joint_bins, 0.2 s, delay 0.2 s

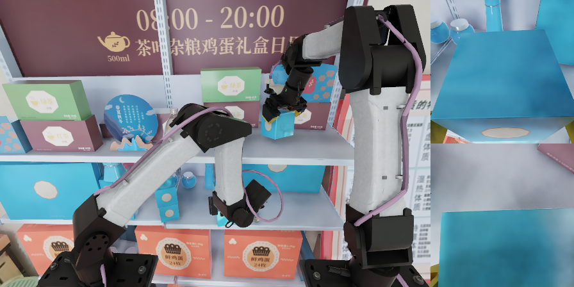R joints 7 113 101 -56 -9 -20, 454 -172 394, 34 19 -92, 47 -88 -1, 73. L joints -54 148 60 35 -58 -48, 350 -1 131, 87 23 -43, 25 -97 -2, 93. Camera -246 0 670, 88 6 -47, 5 -100 -2

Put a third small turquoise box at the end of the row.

129 141 144 108 108 76 87 128 129 128 128 128 129 81
